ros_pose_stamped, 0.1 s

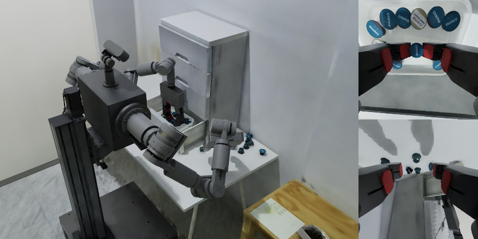R 520 -175 89, 35 55 -76, -84 54 1, 106. L 495 218 40, 7 2 -100, 5 -100 -2, 3. Camera -550 -1267 1316, 49 67 -56, 81 -59 0
right_pose: {position: {x: 0.5205, y: -0.1751, z: 0.0890}, orientation: {x: -0.447, y: 0.824, z: 0.171, w: 0.303}}
right_gripper: {position: 0.1060}
left_pose: {position: {x: 0.4947, y: 0.2177, z: 0.0405}, orientation: {x: -0.999, y: -0.022, z: -0.035, w: 0.009}}
left_gripper: {position: 0.0029}

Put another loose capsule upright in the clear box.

right_pose: {position: {x: 0.5205, y: -0.1729, z: 0.0773}, orientation: {x: -0.455, y: 0.817, z: 0.174, w: 0.310}}
right_gripper: {position: 0.1058}
left_pose: {position: {x: 0.4947, y: 0.2177, z: 0.0403}, orientation: {x: -0.999, y: -0.022, z: -0.035, w: 0.009}}
left_gripper: {position: 0.0000}
